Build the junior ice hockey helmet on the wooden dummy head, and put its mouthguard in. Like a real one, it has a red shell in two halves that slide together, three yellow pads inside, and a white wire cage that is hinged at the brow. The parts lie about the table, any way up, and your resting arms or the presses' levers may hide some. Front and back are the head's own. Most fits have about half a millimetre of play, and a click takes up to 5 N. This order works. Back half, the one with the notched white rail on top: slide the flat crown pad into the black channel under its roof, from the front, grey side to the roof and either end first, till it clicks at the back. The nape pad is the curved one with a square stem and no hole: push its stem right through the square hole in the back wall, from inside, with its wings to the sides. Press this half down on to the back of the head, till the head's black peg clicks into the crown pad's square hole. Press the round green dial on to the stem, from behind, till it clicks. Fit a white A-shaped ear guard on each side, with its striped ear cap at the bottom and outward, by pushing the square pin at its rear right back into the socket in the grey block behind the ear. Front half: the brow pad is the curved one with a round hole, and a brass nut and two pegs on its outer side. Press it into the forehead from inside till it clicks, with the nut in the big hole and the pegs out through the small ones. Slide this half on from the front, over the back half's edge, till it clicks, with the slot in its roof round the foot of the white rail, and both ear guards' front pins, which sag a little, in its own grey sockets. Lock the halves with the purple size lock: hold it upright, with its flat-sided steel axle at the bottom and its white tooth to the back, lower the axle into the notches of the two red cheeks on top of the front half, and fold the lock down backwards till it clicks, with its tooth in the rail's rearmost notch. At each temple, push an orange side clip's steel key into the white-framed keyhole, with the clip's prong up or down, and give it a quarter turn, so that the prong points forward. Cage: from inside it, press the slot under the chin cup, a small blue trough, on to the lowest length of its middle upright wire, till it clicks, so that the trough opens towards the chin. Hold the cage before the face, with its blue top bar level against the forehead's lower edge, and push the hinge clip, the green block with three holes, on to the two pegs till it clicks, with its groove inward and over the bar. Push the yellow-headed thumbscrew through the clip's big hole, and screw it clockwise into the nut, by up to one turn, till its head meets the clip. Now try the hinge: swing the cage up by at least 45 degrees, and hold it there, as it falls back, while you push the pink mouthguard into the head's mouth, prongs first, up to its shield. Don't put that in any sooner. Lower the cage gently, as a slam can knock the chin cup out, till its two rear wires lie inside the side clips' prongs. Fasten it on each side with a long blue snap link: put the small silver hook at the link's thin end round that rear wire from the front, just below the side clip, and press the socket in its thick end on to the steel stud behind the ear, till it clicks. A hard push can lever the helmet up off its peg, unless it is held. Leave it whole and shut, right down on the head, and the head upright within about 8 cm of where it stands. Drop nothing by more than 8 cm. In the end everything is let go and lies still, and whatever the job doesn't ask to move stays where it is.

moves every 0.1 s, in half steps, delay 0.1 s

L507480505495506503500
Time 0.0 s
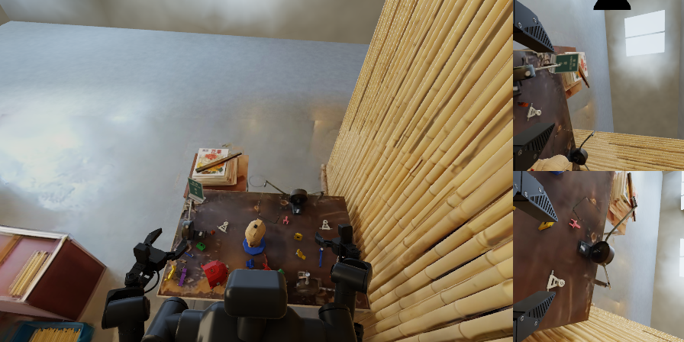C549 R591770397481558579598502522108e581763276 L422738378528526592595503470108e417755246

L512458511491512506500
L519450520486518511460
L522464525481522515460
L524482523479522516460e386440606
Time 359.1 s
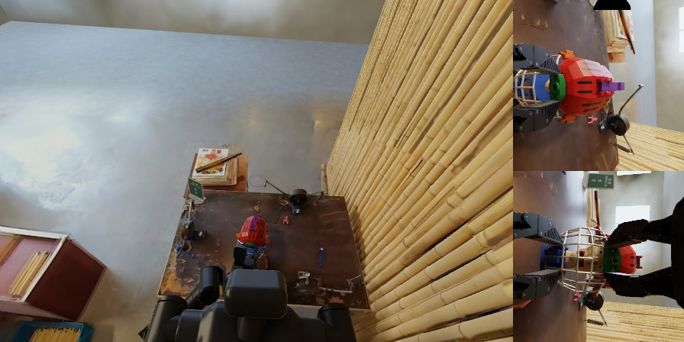C549 R498797369514510599599500486045e561766274 L500773375518558579598500478045e421766282

L498500498
L498498498
L497498495
L498496498
L498498498
hold
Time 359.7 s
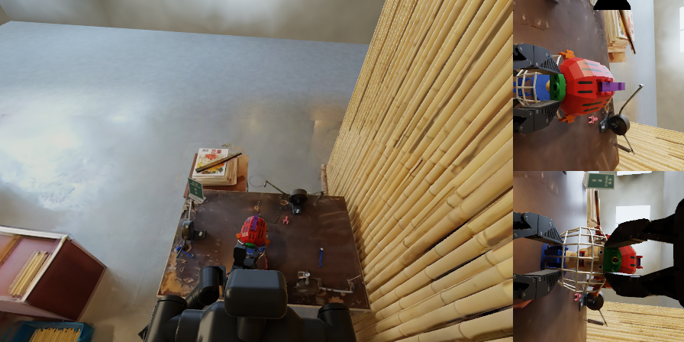C549 R498797369514510599599500486045e561766274 L500774375518558579598500478045e421766282

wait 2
L500500500502500498490
L499500504
L501500504
L501500506
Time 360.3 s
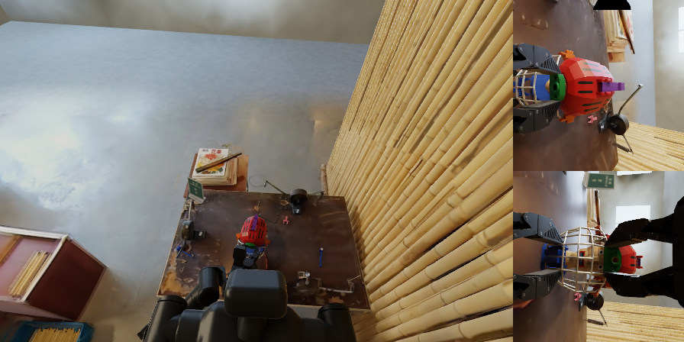C549 R498797369514510598599500486045e561766274 L500774375518558580598500478045e420765282

L500498508
L501498506
L500500500
hold
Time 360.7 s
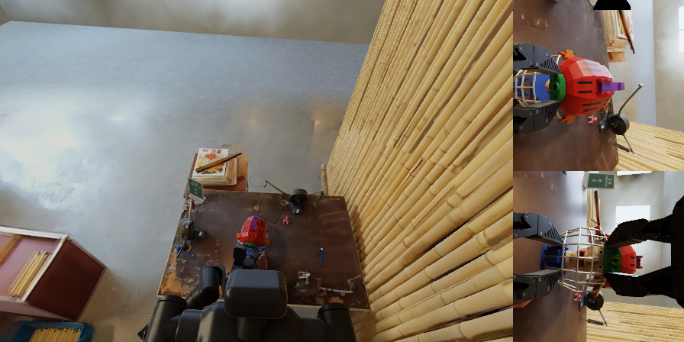C549 R498797369514510599599500486045e561766274 L500774375518558580598500478045e420765282

hold
hold
hold
L502500502
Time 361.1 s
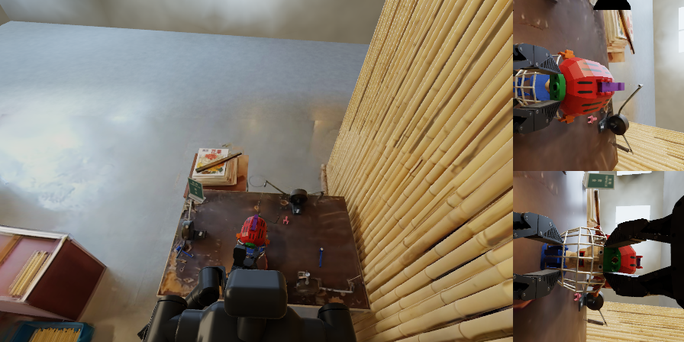C549 R498797369514510599599500486045e561766274 L500774375518558580598500478045e420765282

L501500504
L501500506
L501500506
L501500506
L500500500
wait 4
R502500500
R502498500
hold
L500500502
L501500504
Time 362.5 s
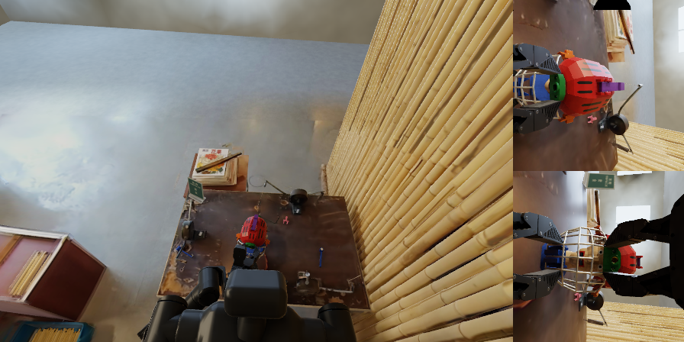C549 R499797369514510599599500486045e561766273 L500774375518557580598500478045e420765282

L501500504
L501500504
L501500504
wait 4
R500500500500500500509 L500500502500500500514
L500500500500500500508
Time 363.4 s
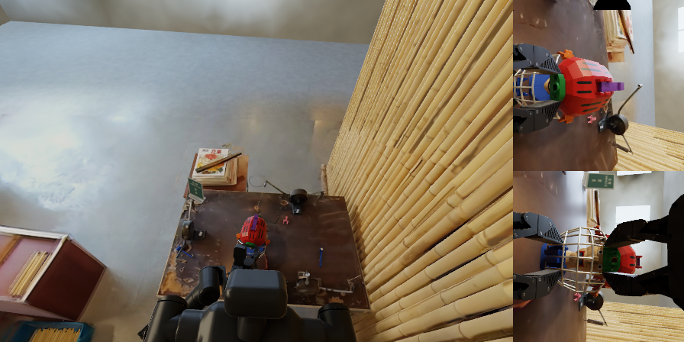C549 R499797369514510599599500486045e561766273 L500774376518557580598500478045e420765282

L500500500500500500507
hold
L500494492
L497488483
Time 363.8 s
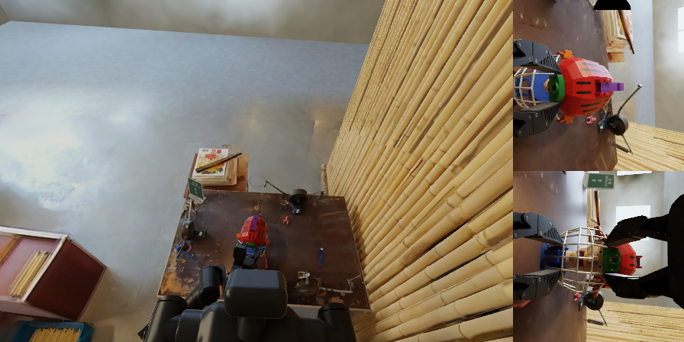C549 R499797369514510599599500486045e561766273 L500773376518557580598500478052e420765282

R501502506 L497482475
R502504513 L494482470
R504508519 L492472456
R504508519 L490466447
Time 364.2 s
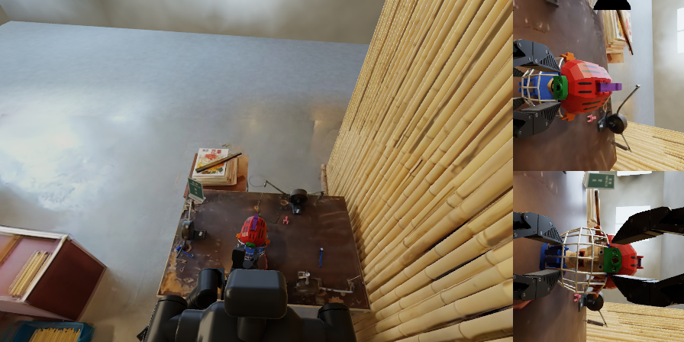C549 R499797371514510599599500486045e561766274 L499770371518557580598500478052e420765280

R506504513 L495474462e514504468
R505504515 L499490485e517504477
R506504522 L499498496
R506504520500502500514
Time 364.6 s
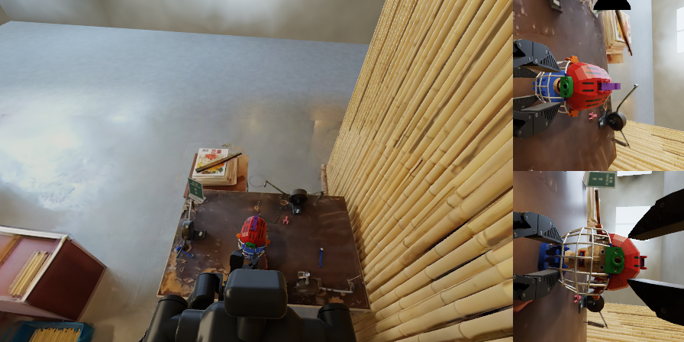C549 R499799374514510599599500486046e561766276 L498766365518557580598500478052e422766275

R504502513500502502506
R499498506e503500515
R497496504e503500515
R494492491
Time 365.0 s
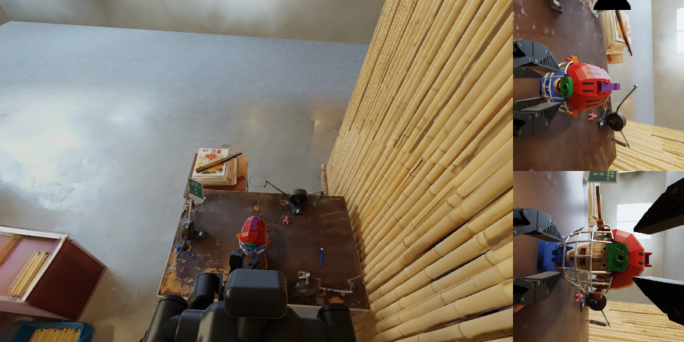C549 R501800376515511598599500485053e560766277 L498766365518557580598500478052e422766275

R492494478
R492496480
R493498482
R495496483
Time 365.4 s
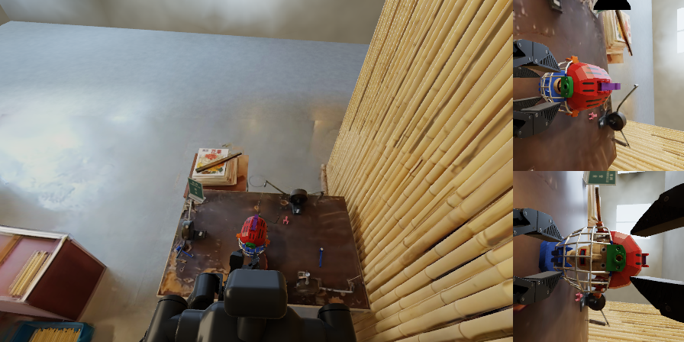C549 R500799373515510598599500485052e561766277 L498766365518557580598500478052e422766275

R494496480
R493496482
R493496482 Le510502492
R495498483 Le510502492
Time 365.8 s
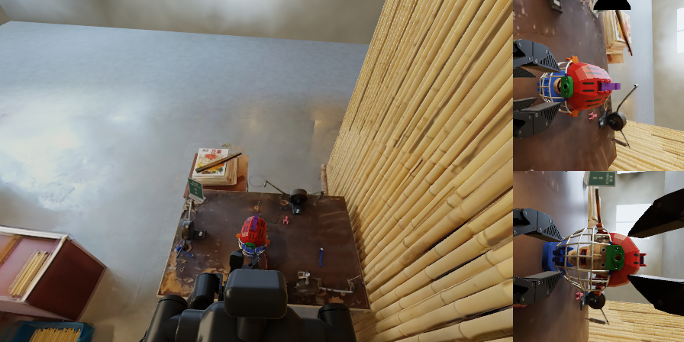C549 R500798370515510598599500485052e561766275 L498766365518557580598500478052e422766275

R495498485
R496498491
R495496495
R496496497
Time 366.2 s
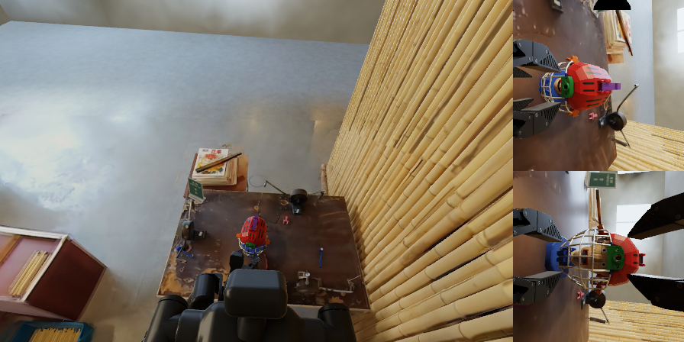C549 R499799368515510598599500485052e562766274 L498766365518557580598500478052e423766274

R496496497
R496498499
R496498499
hold
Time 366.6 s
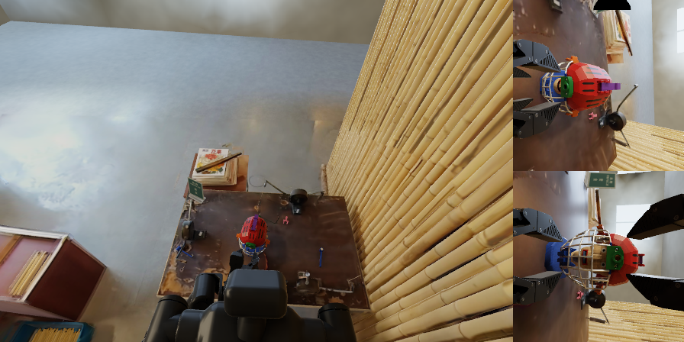C549 R499798368515510598599500485052e562766274 L498766365518557580598500478052e423766274

hold
hold
hold
hold
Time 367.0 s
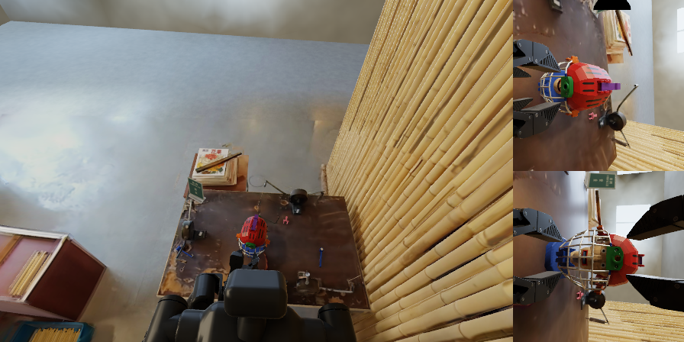C549 R499798367515510598599500485052e562766274 L498766365518557580598500478052e423766274

hold
hold
hold
hold
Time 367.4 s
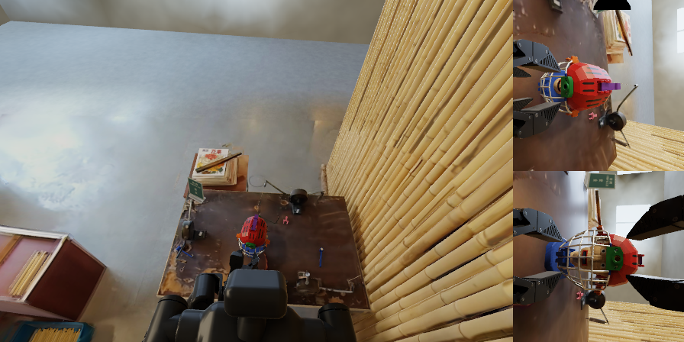C549 R499798367515510598599500485052e562766274 L498766365518557580598500478052e423766274

hold
hold
hold
hold
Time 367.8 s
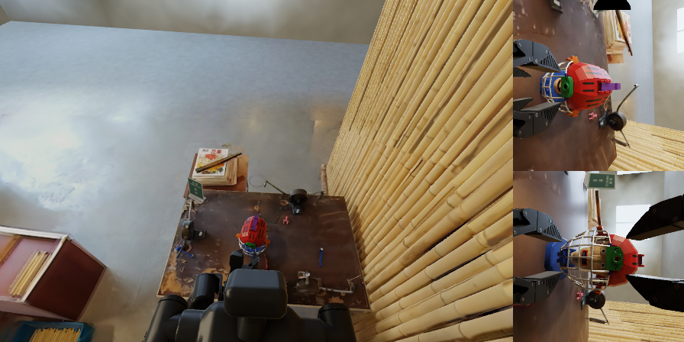C549 R499798367515510598599500485052e562766274 L498766365518557580598500478052e423766274

hold
hold
hold
hold
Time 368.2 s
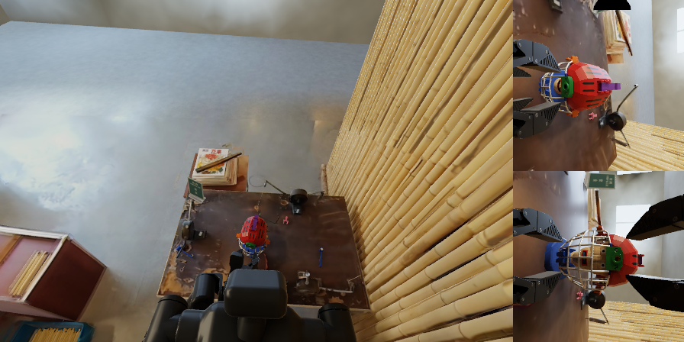C549 R499798367515510598599500485052e561766274 L498766365518557580598500478052e423766274

hold
hold
hold
hold
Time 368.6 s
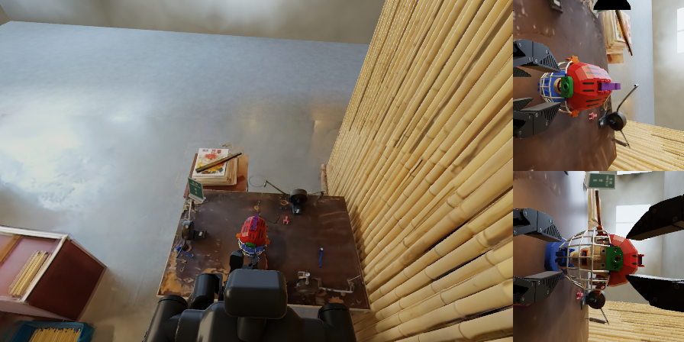C549 R499798367515510598599500485052e561766274 L498766365518557580598500478052e423766274

hold
hold
hold
hold
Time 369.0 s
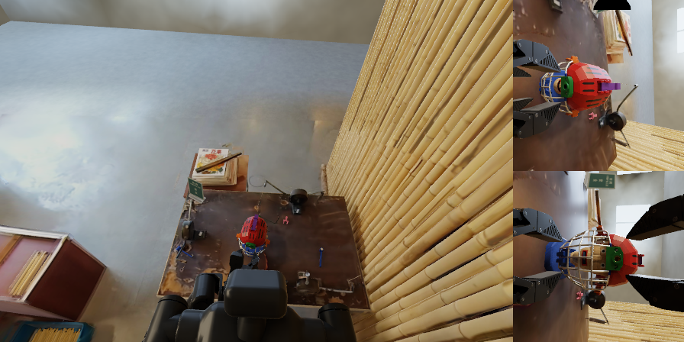C549 R499798367515510598599500485052e562766274 L498766365518557580598500478052e423766274

hold
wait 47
R501496496500490502500 L492502498503498493500
R502494490499480504500 L486504497509496485500
R507494483499470506468 L482510490512494480477
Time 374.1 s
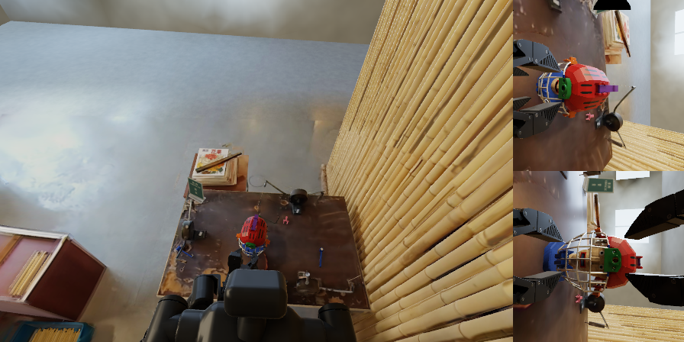C549 R498797367509510599600502490052e565765274 L497765366519554582598496480052e419764271

R506488481498464508468 L480514486513492474477
R510480482497462506476 L477520483512492472483
R507472483495462505491 L475522483512492472494
R509462487491462504500 L472522486513492474500
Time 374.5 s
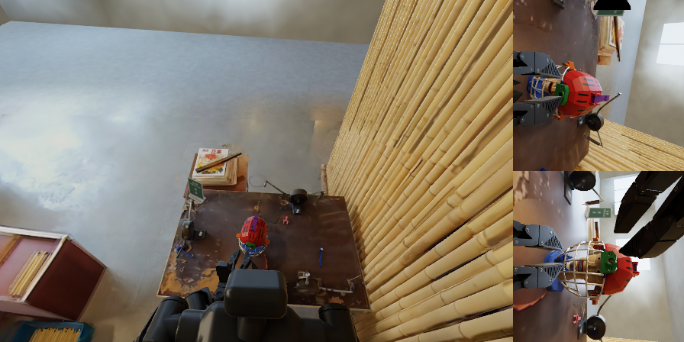C549 R498794364483512598598507516022e584762274 L492765365523539589596479484031e405755259

R508454489491464504500 L474524487513492474500
R506442491487464502500e595446512 L472522488514490472500
R503438493482466499500e590440518 L471522490514490472500
R504430499479472494500 L473520491514490472500
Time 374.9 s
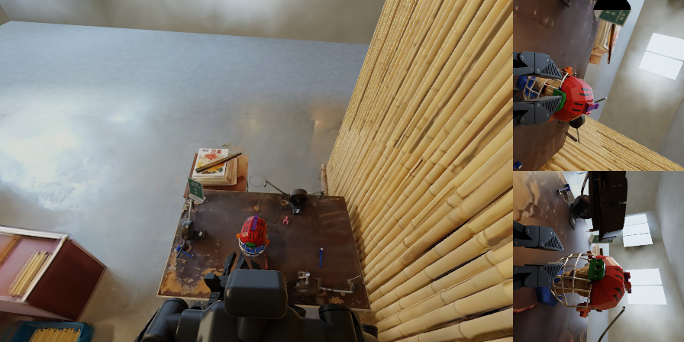C549 R498786361457521588590512541020e603753277 L487766363524523594591460486031e403750250

R500430502478476488500 L473520493515490474500
R494438501474482485500 L473518493515490474500
R493448503473488481500 L473518493516490472500
R495462503474492479500 L473518493514490472500
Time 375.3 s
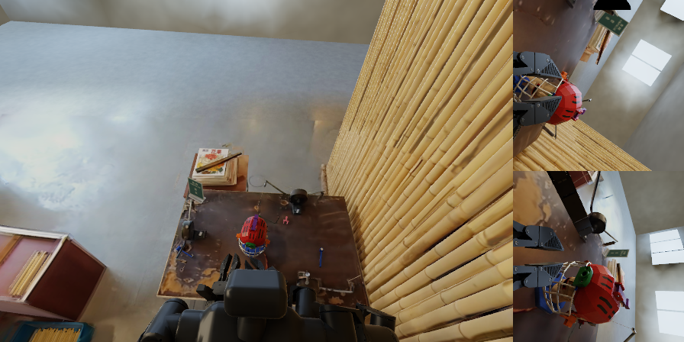C549 R498777359448544573584514552020e612744286 L481768362520506598582444486031e409751245

R497468506476494479500 L473516495514490472500
R501484504476496479500 L473512495516490472500
R505492505476498479500e451512566 L474512495518490473500
R513508505474500477500e451508562 L486510497509494483500
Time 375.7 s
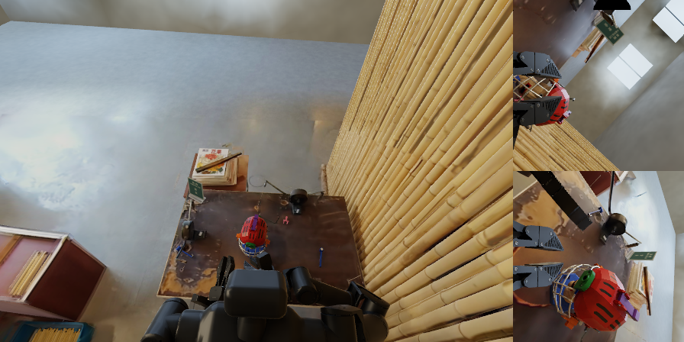C549 R498775357454567559584512553020e607744300 L475770361513491599569429484031e417755244

R515512505472500478500 L498508500
R523520507470500478500
R527524507472502478500
R534528505472504476500
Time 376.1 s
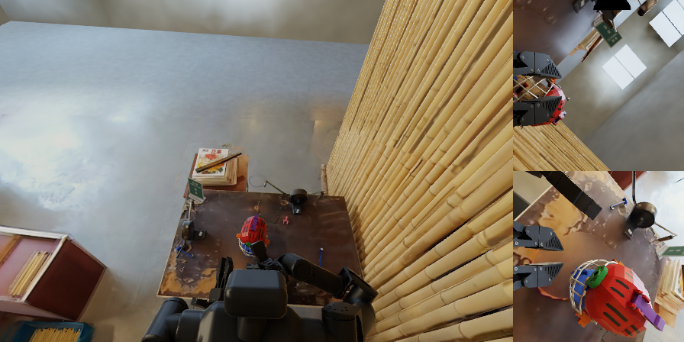C549 R502779356466585541586510551020e599743312 L474771361511488599566427484031e420756245

R536530503470504476500e496450562
R544530506470506476500e502440562
R555528511472508474500
R556524507472512474500
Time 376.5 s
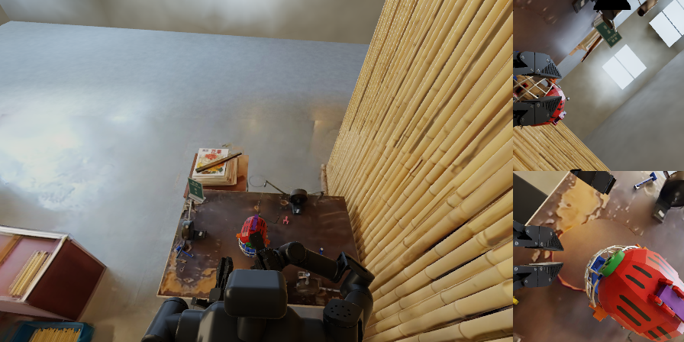C549 R510785355482596521589506546020e598735323 L474771361511488599566427484031e420756245

R552522504472514474500e504426554
R560516508479520473500
R560512506481524474500
R558512497485526475500e504430531
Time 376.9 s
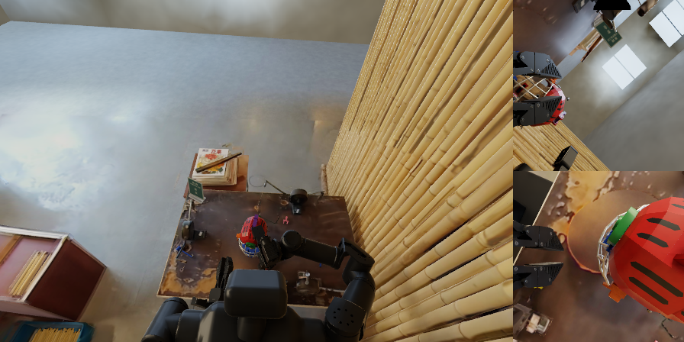C549 R520789355500600503594499534020e598723332 L474771361511488599566427484031e420756245

R558510495491528474500e505432527
R555508488495528475500
R545506486498526479500
R535506486499520485500
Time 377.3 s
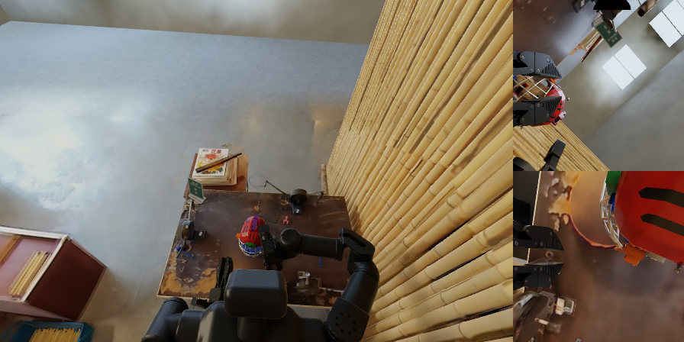C549 R530791353516599494598485515020e598712337 L474771361511488599566427484031e420756245

R529506487500514488500
R525506488502512490500
R519506487502510492500
R516504491501508494500e500470508
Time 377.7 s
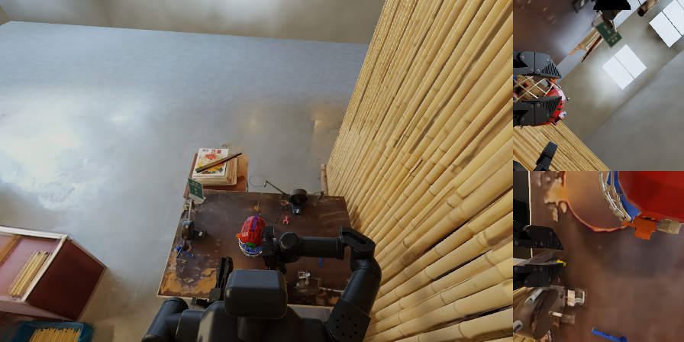C549 R535793351523597492597478504020e599708337 L474771361511488599566427484031e420756245

R516504493503506494500e498466510
R517502495503506493500
R514504491501506494500
R510504492501506496500e494474509
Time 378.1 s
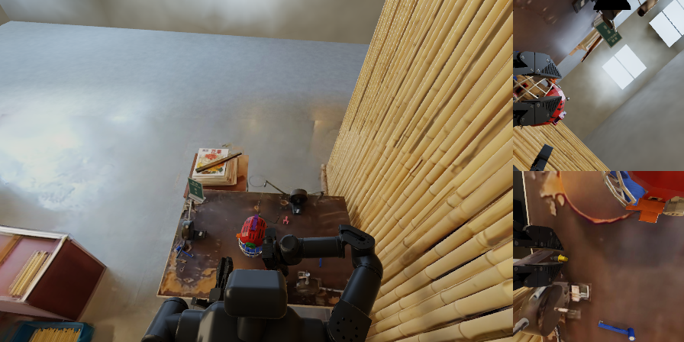C549 R538793349526596493597474498020e599704339 L474771361511488599566427484031e420756245

R507502495e494474509
R506498503
hold
hold
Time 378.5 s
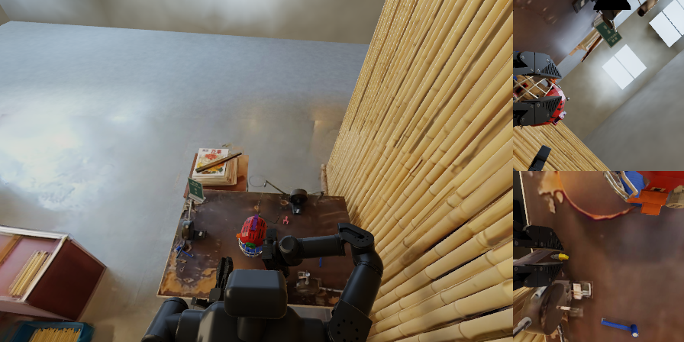C549 R538794349527596493596473496020e598702340 L474771361511488599566427484031e420756245

hold
R507524497499500494500
R511546496498502489500
R510536492498502491500
R509532494499502494500e472486517
R509534498500502492500e468482520
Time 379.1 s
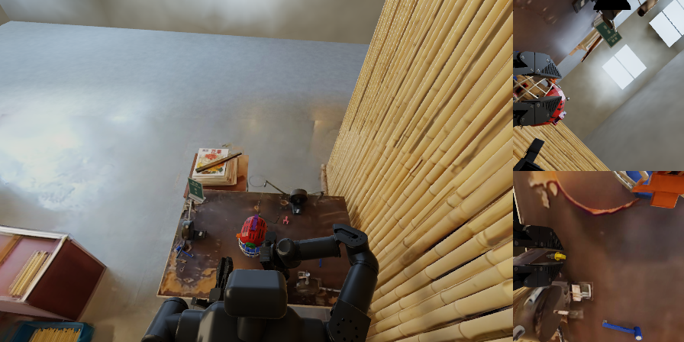C549 R540800348531595491595468495020e595704341 L474771361511488599566427484031e420756245

R514532501500502490500
R506522499
R507518497
R506518499e486488508
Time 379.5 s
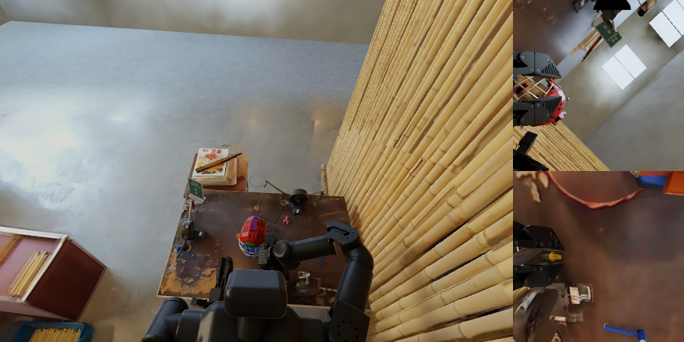C549 R541806348535593491593464494020e590703343 L474771361511488599566427484031e420756245

R507518497e486486509
R510512502
R506510501
R504510499
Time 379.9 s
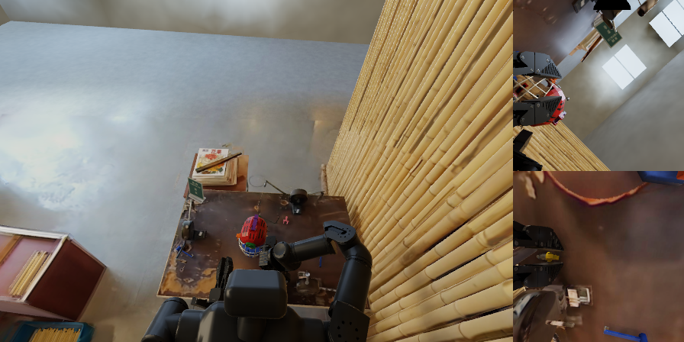C549 R543809347535593490593464494020e589701344 L474771361511488599566427484031e420756245

R505512497
R505512497
R502506500e491494504
Re491492504
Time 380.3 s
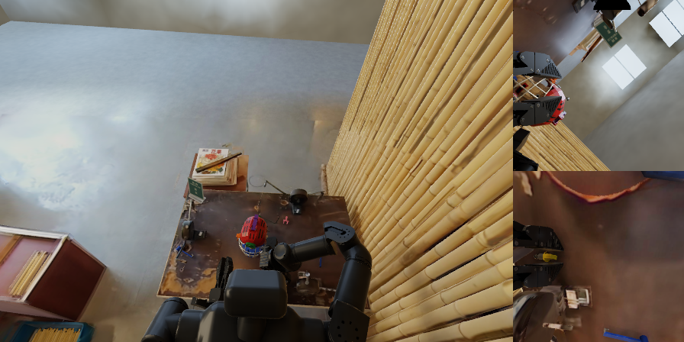C549 R543811347535593490593464494020e589702344 L474771361511488599566427484031e420756245

R502500500500500498480
R502502500500500498480
R500500500500500500487
R500500500500500500493
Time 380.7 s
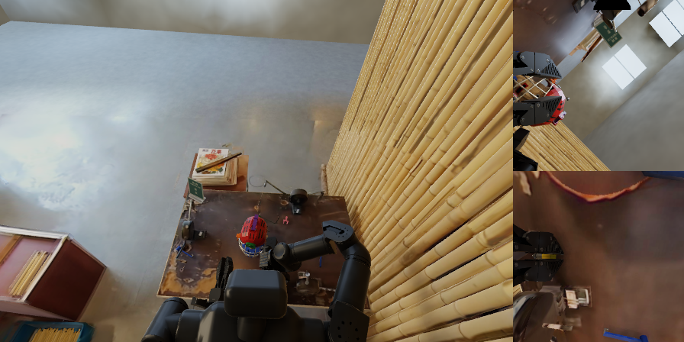C549 R543811347536593491593464494008e588701345 L474771361511488599566427484031e420756245

R500500500500500500494
R500500500500500500494
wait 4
R500490502
R501482506
R503464525
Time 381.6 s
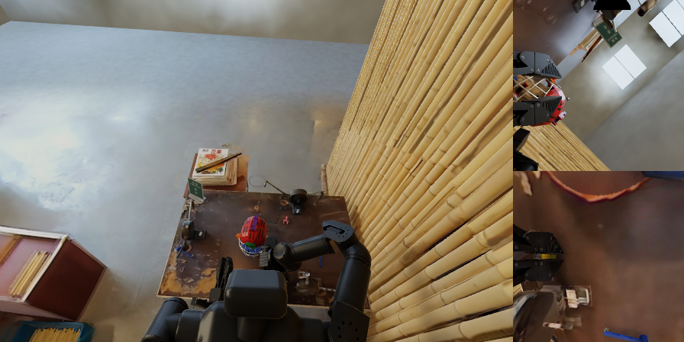C549 R543810347536593490593464494008e588700345 L474771361511488599566427484031e420756245

R502452541
R496462540504492503493
R491478525506482503493
R487482516507472503493
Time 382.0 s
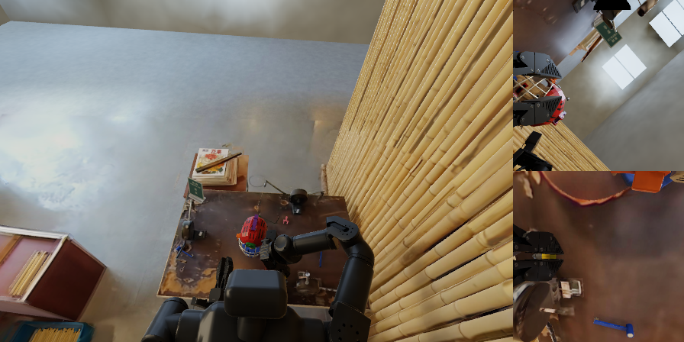C549 R543803353535593493594465498008e589695345 L474771361511488599566427484031e420756245

R485480515507464505493
R483478515507462503493
R485476513510462502493
R484476511510462502493e485458505
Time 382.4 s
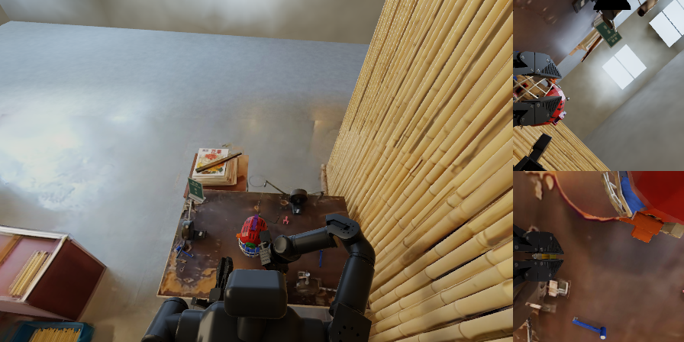C549 R540799356533594507592467519008e588691345 L474771361511488599566427484031e420756245

R484476509510462500493e481454504
R486476511511462498493
R484478507510462500493
R484478507511462498493
